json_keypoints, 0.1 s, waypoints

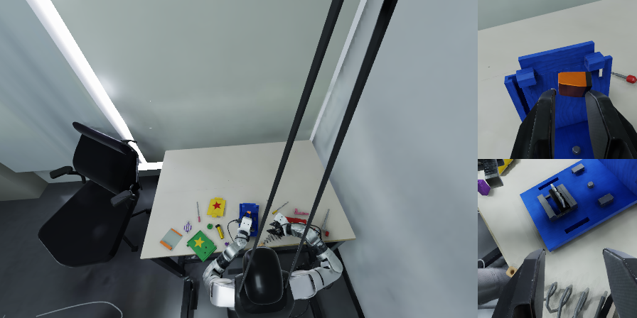R 279 -102 95, 37 72 -58, 80 -57 -20, 36. L 354 4 121, 93 -33 -17, -35 -93 -13, 19. Camera -77 75 1094, 65 -4 -76, -9 -100 -2
{"right": {"points": [234.5, -188.5, 165.6, 256.2, -85.8, 101.1, 301.0, -117.6, 89.9]}, "left": {"points": [242.2, 43.2, 140.8, 346.8, -14.6, 118.4, 360.6, 21.6, 123.4]}}

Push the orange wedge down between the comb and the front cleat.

{"right": {"points": [250.7, -199.1, 172.8, 262.6, -89.1, 118.4, 305.2, -119.2, 96.4]}, "left": {"points": [231.2, 32.6, 139.1, 332.4, -31.9, 127.5, 343.1, -11.8, 132.1]}}
